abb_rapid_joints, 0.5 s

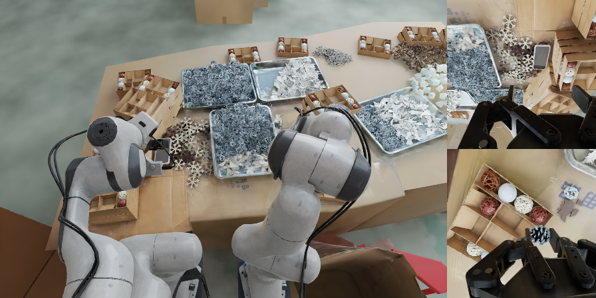R joints -21 11 -10 -132 0 142 31, 445 -435 108, -3 0 -100, 89 46 -3, 33. L joints 3 -63 9 -161 3 125 5, 342 234 388, 46 -1 -89, -3 100 -3, 88. Camera -154 -38 1142, 54 2 -84, 0 -100 -2
T_ROB_R: MoveAbsJ [-21.2,11.4,-9.6,-132.3,0.1,142.1,31.1], vmax, fine, tool0;
T_ROB_R: g_MoveTo 33.3;
T_ROB_L: MoveAbsJ [3.3,-63.1,8.8,-161.1,2.6,125.4,5.0], vmax, fine, tool0;
T_ROB_L: g_MoveTo 87.6;

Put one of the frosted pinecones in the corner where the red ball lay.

T_ROB_R: MoveAbsJ [-25.6,8.1,-15.2,-137.5,2.0,145.0,36.6], vmax, fine, tool0;
T_ROB_R: g_MoveTo 0.4;
